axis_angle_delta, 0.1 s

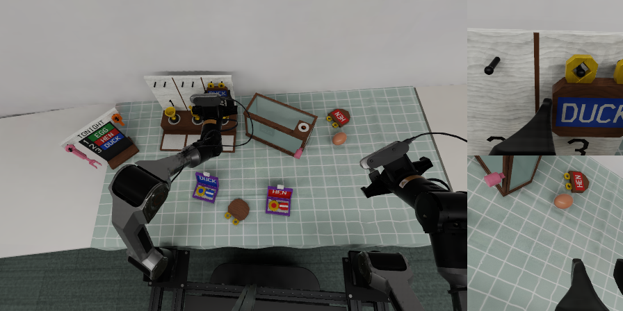R 221 -298 249, 61 -1 -79, 40 -86 32, 34. L 511 128 182, 98 -4 -19, -4 -100 1, 69. Camera 0 0 850, 39 10 -91, 2 -100 -9

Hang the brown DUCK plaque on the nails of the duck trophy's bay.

right position: 0.0 0.0 0.0; gripper: 3.4
left position: 0.2 -0.1 -0.1; rotation: 0.34 0.68 -0.65 0.9; gripper: 2.8
